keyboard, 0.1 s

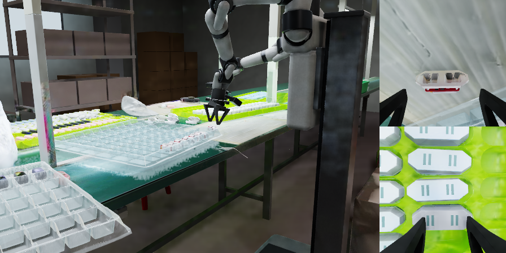R 150 259 1837, -26 94 -23, -67 0 75, 41. L 101 261 1382, -15 99 -6, 38 0 -93, 75. Camera 304, 0 20 98, 100 1 0

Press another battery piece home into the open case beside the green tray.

R> a6 r7 s12 i1 l1 z39
